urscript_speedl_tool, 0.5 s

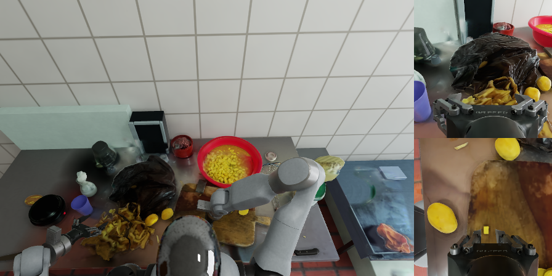R -25 1101 402, -26 96 4, 12 -1 99, 28. L -520 989 397, 28 59 76, 94 -2 -33, 102. Camera 1173, -1 74 68, 100 1 0

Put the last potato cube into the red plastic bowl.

speedl(in_tool([-0.010, -0.007, 0.039, 0.01, 0.00, 0.02]), a=5) # right
rq_move(185) # right
speedl(in_tool([0.000, 0.000, 0.000, 0.00, 0.00, 0.00]), a=5) # left
rq_move(0) # left
